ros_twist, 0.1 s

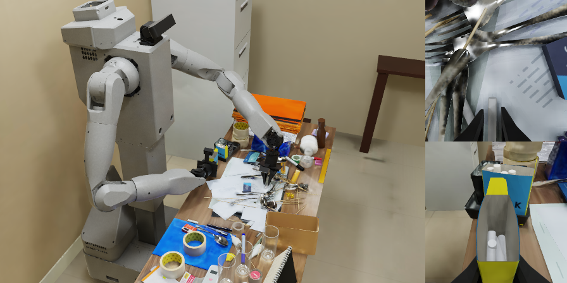R 320 114 39, 0 96 -29, 100 0 0, 25. L 607 67 33, -3 -36 -93, -100 10 0, 16. Camera 890 -1451 1310, -28 78 -56, 94 34 0

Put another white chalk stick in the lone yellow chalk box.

right_twist: {linear: {x: 0.000, y: 0.000, z: 0.000}, angular: {x: 0.00, y: 0.00, z: 0.00}}
right_gripper: {position: 0.022}
left_twist: {linear: {x: 0.001, y: -0.004, z: -0.029}, angular: {x: 0.00, y: 0.00, z: 0.00}}
left_gripper: {position: 0.017}
